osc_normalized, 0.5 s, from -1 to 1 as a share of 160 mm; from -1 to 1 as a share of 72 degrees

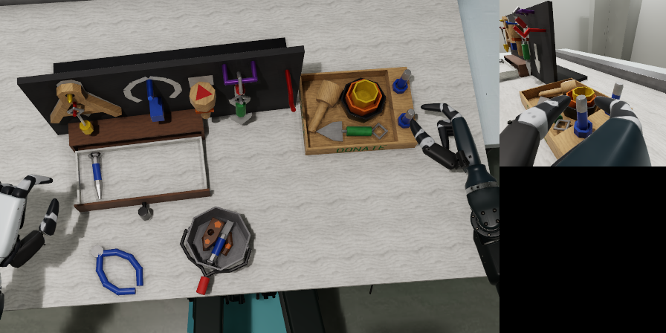R 583 -307 113, 64 76 0, 76 -64 3, 27, tips -6 69 200, 0 114 197, -12 80 139, -35 88 135, -57 99 133. L 448 324 221, 52 -63 -57, 75 2 66, 28, tips -16 83 184, -7 163 173, 5 111 123, 28 117 119, 51 127 115. Camera 150 28 1231, 30 -2 -95, -6 -100 0

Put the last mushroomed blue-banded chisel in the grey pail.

[-0.040, -0.070, 0.079, 0.000, -0.001, -0.001, 0.28, 0.000, 0.000, 0.000, 0.000, 0.000, 0.000, 0.000, 0.000, 0.000, 0.000, 0.000, 0.000, 0.000, 0.000, 0.000, 0.160, -0.139, -0.239, 0.481, -0.027, -0.204, 0.31, 0.000, 0.000, 0.000, 0.000, 0.000, 0.000, 0.000, 0.000, 0.000, 0.000, 0.000, 0.000, 0.000, 0.000, 0.000]
